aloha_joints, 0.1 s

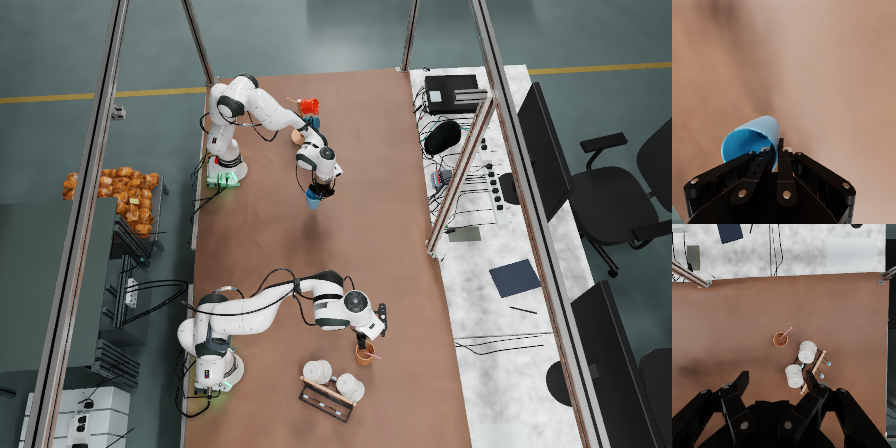R joints 0 -1 -1 -89 2 94 1, 572 -524 492, 11 2 -99, -2 -100 -2, 89. L joints -13 10 -18 -126 -2 132 -102, 451 246 143, -10 -4 -99, 95 -30 -9, 6. Camera 449 -1000 2271, 3 46 -89, 100 -6 0
[-0.225, 0.182, -0.307, -2.196, -0.038, 2.299, -1.777, 0.06, 0.003, -0.026, -0.017, -1.557, 0.028, 1.634, 0.019, 1.00]

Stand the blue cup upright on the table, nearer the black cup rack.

[-0.275, 0.281, -0.319, -2.088, -0.031, 2.264, -1.888, 0.00, 0.003, -0.026, -0.017, -1.557, 0.028, 1.634, 0.019, 1.00]
